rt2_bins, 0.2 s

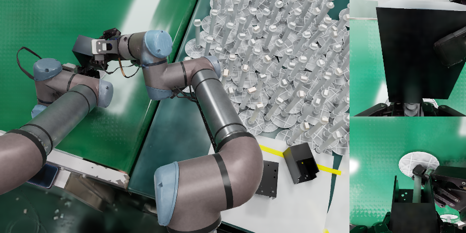R 741 306 144, 20 80 -57, -98 17 -10, 63. L 738 330 40, 85 -15 -50, -18 -98 0, 21. Camera 154 -44 1099, 38 5 -93, 13 -99 0

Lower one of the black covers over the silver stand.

0 128 128 128 128 128 128 186 128 128 128 128 128 128 255
